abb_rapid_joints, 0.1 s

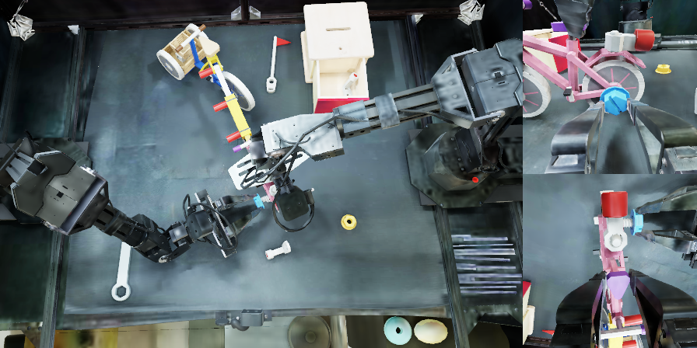R joints 7 14 0 -4 73 -104, -36 -38 124, 6 4 -100, -40 92 1, 23. L joints -31 42 31 -57 -83 18, -81 -11 42, 40 -91 2, -91 -40 -6, 24. Camera -290 -27 914, 30 0 -95, -3 -100 -1
T_ROB_R: MoveAbsJ [6.6,14.4,0.3,-3.9,72.8,-104.4], vmax, fine, tool0;
T_ROB_R: g_MoveTo 22.7;
T_ROB_L: MoveAbsJ [-31.4,42.2,31.5,-56.5,-82.9,17.6], vmax, fine, tool0;
T_ROB_L: g_MoveTo 23.6;

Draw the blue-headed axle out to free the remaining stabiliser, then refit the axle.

T_ROB_R: MoveAbsJ [6.8,14.1,0.7,-3.9,72.2,-104.2], vmax, fine, tool0;
T_ROB_R: g_MoveTo 0.0;
T_ROB_L: MoveAbsJ [-30.0,42.3,30.4,-55.4,-81.8,18.9], vmax, fine, tool0;
T_ROB_L: g_MoveTo 0.0;
